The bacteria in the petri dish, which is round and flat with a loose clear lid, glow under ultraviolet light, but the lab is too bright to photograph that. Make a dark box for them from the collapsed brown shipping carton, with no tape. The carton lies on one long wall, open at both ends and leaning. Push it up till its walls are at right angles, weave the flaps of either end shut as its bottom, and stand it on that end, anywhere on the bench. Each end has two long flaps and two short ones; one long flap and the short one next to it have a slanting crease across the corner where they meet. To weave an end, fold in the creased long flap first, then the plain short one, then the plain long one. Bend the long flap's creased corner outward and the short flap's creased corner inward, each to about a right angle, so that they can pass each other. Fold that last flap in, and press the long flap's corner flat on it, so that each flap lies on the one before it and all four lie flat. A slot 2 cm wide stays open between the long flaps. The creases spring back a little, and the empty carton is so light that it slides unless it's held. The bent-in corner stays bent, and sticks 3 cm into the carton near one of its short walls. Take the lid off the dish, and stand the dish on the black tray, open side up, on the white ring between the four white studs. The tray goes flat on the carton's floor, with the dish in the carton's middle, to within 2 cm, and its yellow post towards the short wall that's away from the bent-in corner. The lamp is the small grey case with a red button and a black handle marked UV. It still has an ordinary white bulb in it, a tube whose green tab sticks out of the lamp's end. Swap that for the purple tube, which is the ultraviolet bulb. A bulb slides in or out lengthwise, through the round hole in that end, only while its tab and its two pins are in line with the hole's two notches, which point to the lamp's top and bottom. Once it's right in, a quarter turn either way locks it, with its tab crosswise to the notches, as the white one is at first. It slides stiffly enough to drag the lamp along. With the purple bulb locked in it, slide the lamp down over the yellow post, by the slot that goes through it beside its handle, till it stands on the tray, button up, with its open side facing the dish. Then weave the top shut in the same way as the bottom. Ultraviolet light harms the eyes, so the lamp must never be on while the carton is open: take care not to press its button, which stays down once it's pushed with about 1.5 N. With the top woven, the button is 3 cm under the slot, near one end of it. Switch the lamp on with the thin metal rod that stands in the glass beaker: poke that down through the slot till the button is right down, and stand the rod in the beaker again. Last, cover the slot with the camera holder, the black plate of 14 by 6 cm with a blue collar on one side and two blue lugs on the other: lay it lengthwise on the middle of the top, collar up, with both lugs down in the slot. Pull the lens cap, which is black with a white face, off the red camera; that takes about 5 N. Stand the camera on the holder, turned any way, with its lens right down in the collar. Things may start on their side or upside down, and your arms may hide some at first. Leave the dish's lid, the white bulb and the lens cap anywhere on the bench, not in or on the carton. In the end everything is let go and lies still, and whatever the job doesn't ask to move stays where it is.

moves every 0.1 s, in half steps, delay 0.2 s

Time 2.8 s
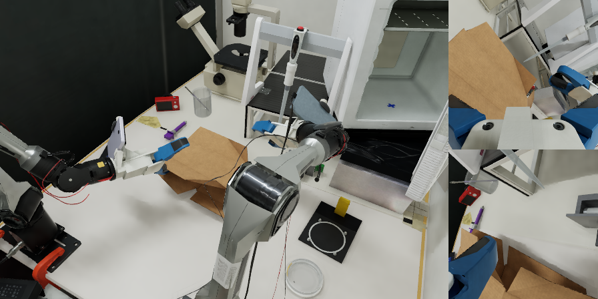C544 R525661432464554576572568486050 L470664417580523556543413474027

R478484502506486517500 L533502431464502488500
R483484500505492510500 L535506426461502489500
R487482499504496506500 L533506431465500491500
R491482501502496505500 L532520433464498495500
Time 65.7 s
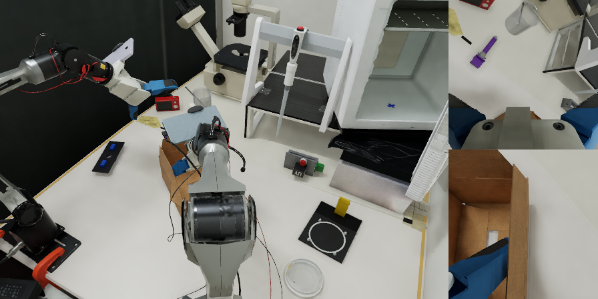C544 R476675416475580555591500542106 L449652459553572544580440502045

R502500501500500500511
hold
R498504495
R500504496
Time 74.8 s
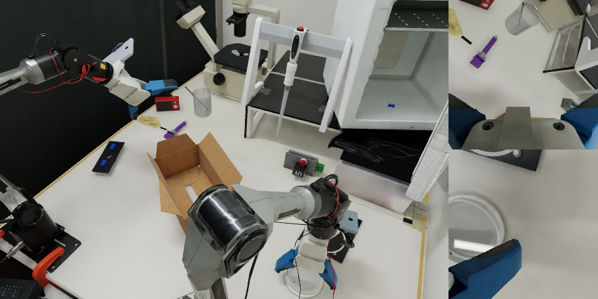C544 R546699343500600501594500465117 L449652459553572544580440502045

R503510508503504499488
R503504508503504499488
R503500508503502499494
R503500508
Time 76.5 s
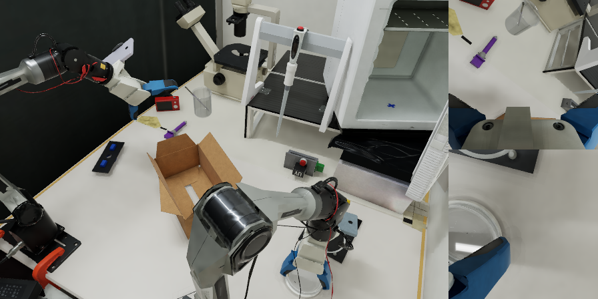C544 R546702344501600502593500463086 L449652459553572544580440502045

hold
R500498500500500500488
R502498501500500500488
R502498501500500500489
R500500500500500500489
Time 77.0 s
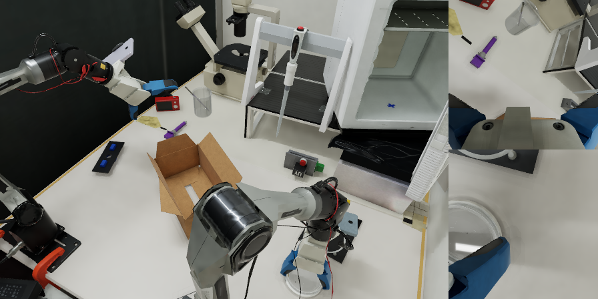C544 R546701344501600502593500463085 L449652459553572544580440502045

R498502499500500500489
hold
hold
hold
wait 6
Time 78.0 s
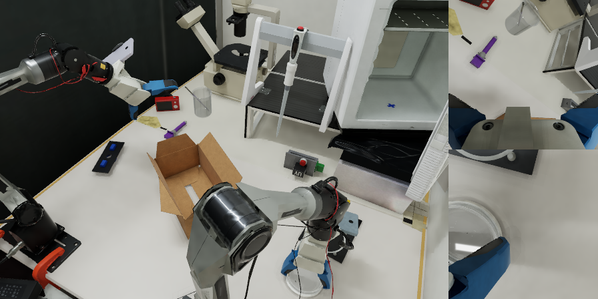C544 R546701344501600502593500463085 L449652459553572544580440502045

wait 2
R500474500
R500450500
R482438508
R463436518
R439458526
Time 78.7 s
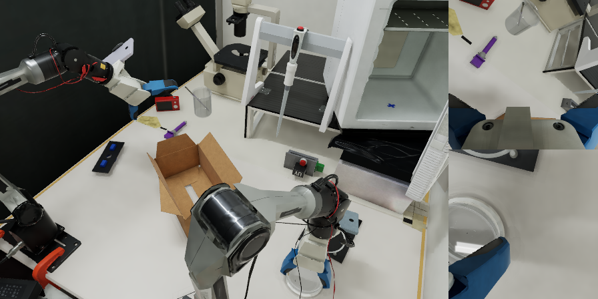C544 R546698344501600501593500463085 L449652459553572544580440502045

R427478528
R429494524
R426502521
R423502522
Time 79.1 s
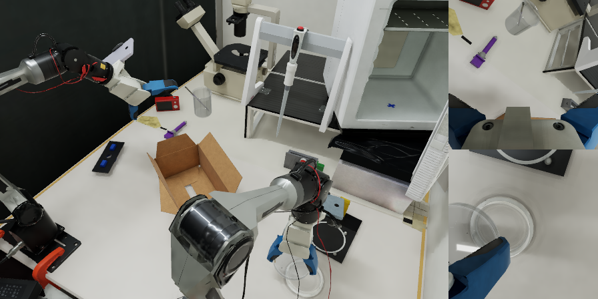C544 R536692349501600502593500464085 L449652459553572544580440502045

R427500523
R436510520502502501490
R447520516
R458522514
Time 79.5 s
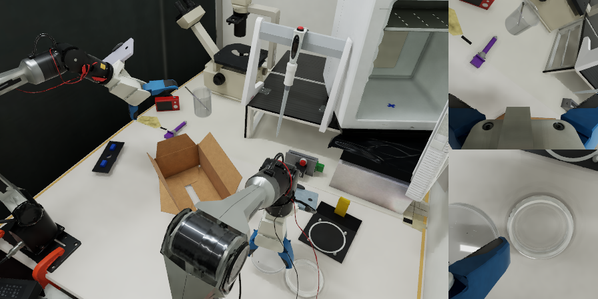C544 R523693353501600502593500464085 L449652459553572544580440502045

R480526514
R498526512
R505528508
R504526506
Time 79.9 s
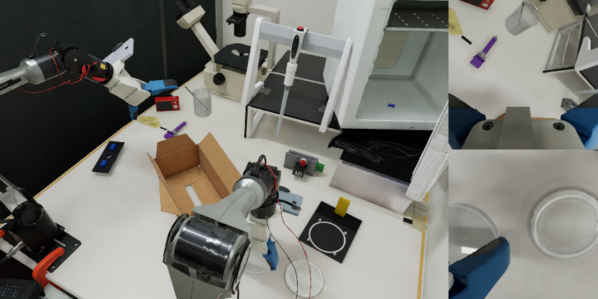C544 R516697354500600501593500463085 L449652459553572544580440502045

R504520506
R505518504
R505518504
R505520504
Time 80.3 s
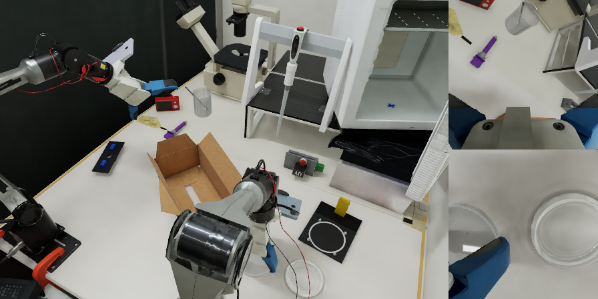C544 R516701354501600502593500463085 L449652459553572544580440502045

R505518504
R505512504
R505506504
R504504501
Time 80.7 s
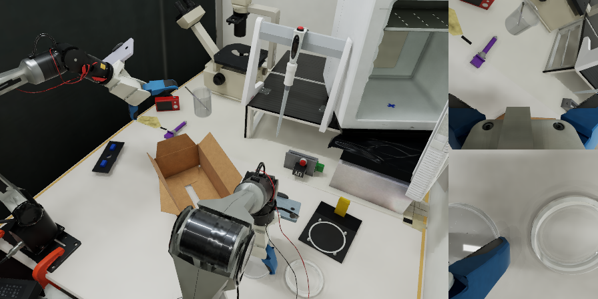C544 R516703354501600502593500463085 L449652459553572544580440502045

R504504501
R504504501
hold
hold
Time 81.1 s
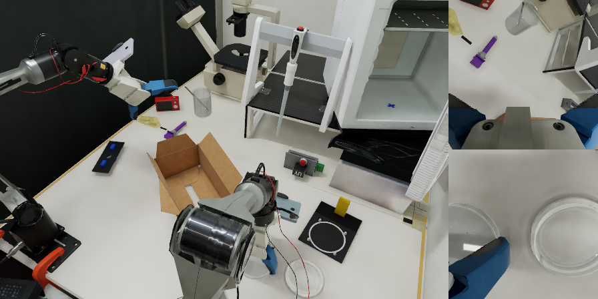C544 R516704354501600502593500463085 L449652459553572544580440502045

hold
hold
R500500500500500500528
R500500500500500500528
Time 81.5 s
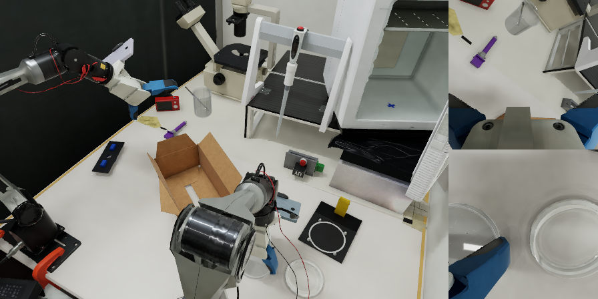C544 R516704355501600502593500463085 L449652459553572544580440502045

R500500500500500500518
hold
hold
hold
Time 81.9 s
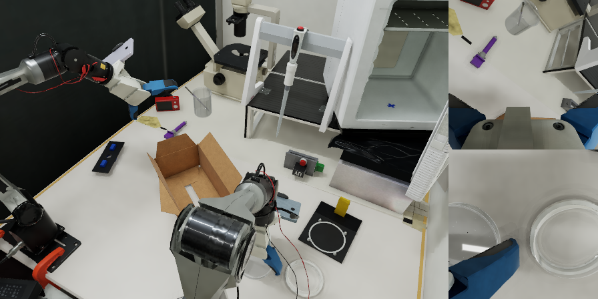C544 R516704355501600502593500463111 L449652459553572544580440502045

hold
R500466500
R498432499
R523418492501502498500
R543422482503506499500
R564450473504508500500
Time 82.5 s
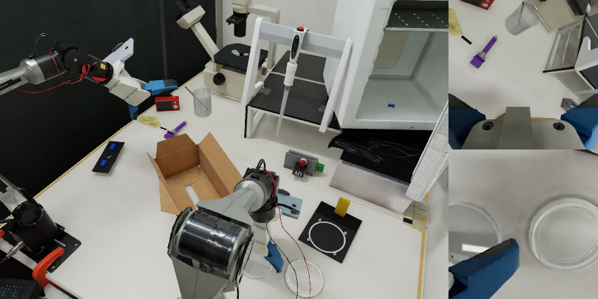C544 R517699355502600502593499463111 L449652459553572544580440502045

R571472472504508500500
R567486477507508498500
R565488480507506498500
R562492483507506498500
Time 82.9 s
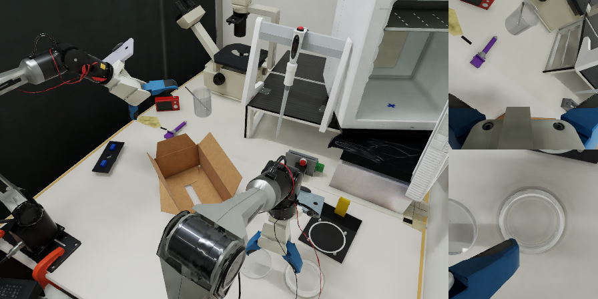C544 R528692350503600503591498458111 L449652459553572544580440502045

R560492489507504498500
R552494494507504498500
R534494500505502498500
R526498504505502498500
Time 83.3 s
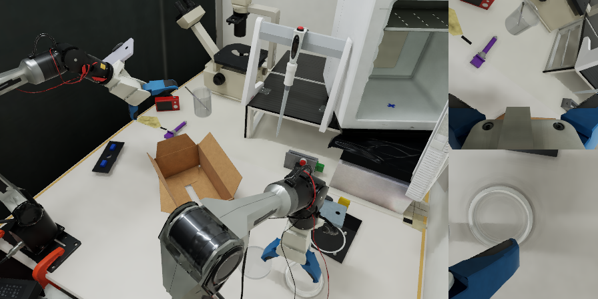C544 R537692345504600504589498453111 L449652459553572544580440502045

R524502505
R525502503
R524502505505502498500
R521500506507502498500
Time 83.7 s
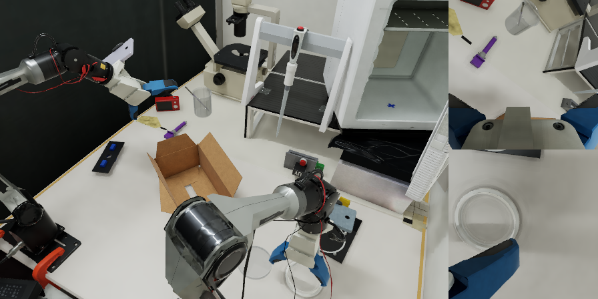C544 R541693344504600504588498452111 L449652459553572544580440502045

R521500506507502498500
R519502505
R517502506
R512498507
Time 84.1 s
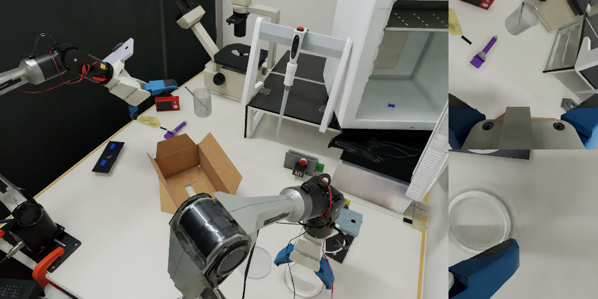C544 R544694343505600506587499451111 L449652459553572544580440502045

R510496508
R507494509
R506494511
R506492511
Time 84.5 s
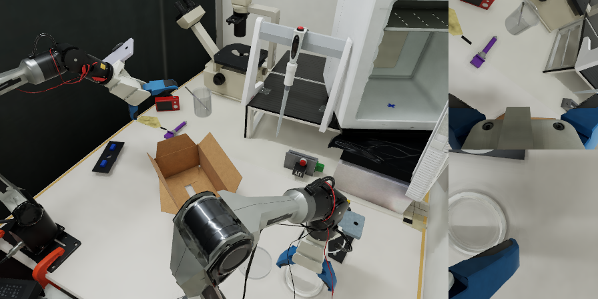C544 R545695342504600506587499451111 L449652459553572544580440502045

R506492511
R505494508
R502498505
R499498502
